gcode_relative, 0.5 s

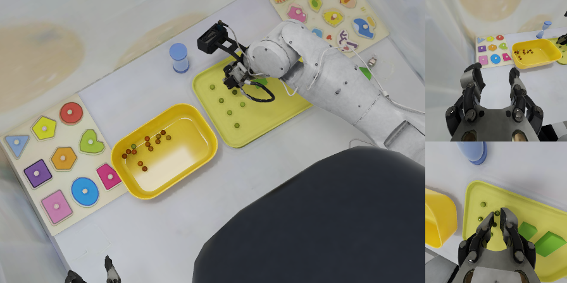R 459 -197 22, 27 31 -91, 27 -93 -24, 12. L 245 260 185, 92 -17 -34, -18 -98 0, 54. Camera 191 24 1025, 16 -10 -98, -55 -84 0

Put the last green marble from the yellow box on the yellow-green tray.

T1 G91 G1 X-0.2 Y0.3 Z6.5 A-0.7 B-1.0 C1.5 S21.2
T2 G91 G1 X0.0 Y0.0 Z0.0 A0.0 B0.0 C0.0 S54.6
